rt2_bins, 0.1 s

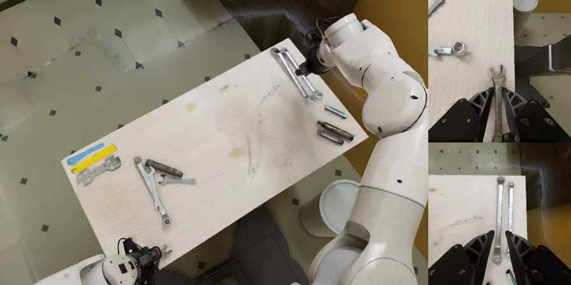R 465 -574 89, 29 0 -96, 0 -100 0, 24. L 233 109 16, -1 -30 -95, -100 1 1, 16. Camera 158 -44 972, 28 -17 -95, -53 -85 0

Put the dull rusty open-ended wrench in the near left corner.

0 128 128 128 128 128 128 181 129 128 129 128 127 128 166
